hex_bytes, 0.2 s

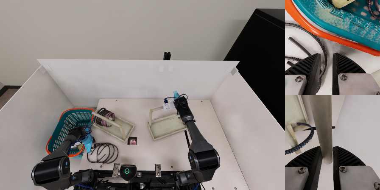R 260 682 488, 25 79 57, -28 -50 82, 17. L -352 897 271, 7 100 5, -34 -3 94, 19. Camera 923, 1 77 64, 100 -1 0

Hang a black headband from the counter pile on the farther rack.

800800800800800800FFF8128078007F980C808FFF
